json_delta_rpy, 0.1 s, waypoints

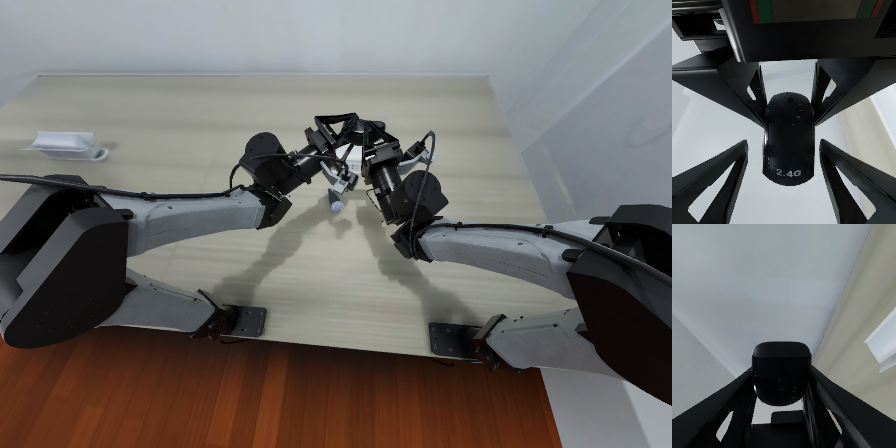R 395 -29 266, 91 35 21, 23 -1 -97, 52. L 394 10 274, 62 -77 15, 25 1 -97, 76. Camera 56 4 564, 39 7 -92, 8 -100 -4

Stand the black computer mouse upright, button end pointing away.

{"right": {"position": {"x": -0.3, "y": -1.0, "z": 3.3}, "rotation": {"roll": 0.2, "pitch": -0.5, "yaw": -0.2}, "grip": 0.47}, "left": {"position": {"x": 0.1, "y": -0.7, "z": -2.7}, "rotation": {"roll": 0.2, "pitch": 0.7, "yaw": 0.2}, "grip": 0.78}}
